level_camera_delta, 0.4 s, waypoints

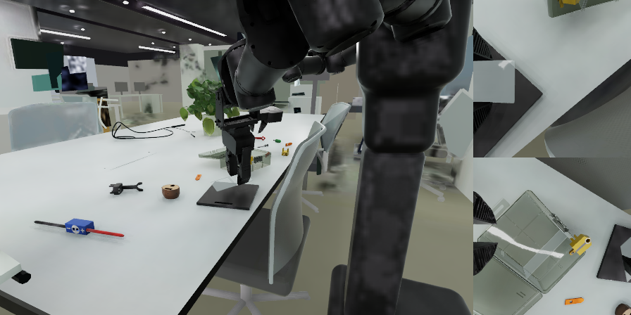R 74 172 990, -21 88 -42, -97 -23 1, 19. L 1 255 690, -1 97 26, 46 24 -85, 45. Camera 297, 0 28 96, 100 1 0

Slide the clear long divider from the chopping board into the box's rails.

R483503462505480510499 L503494506518516503494
